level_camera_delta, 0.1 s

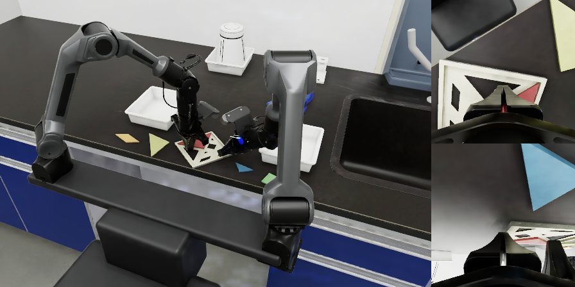R 44 708 886, -47 65 60, -78 0 -62, 0. L -81 713 887, 0 100 0, -63 0 77, 0. Camera 730, 0 62 78, 100 0 0

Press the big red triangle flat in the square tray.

R503507496497500498500 L501499497499500500500
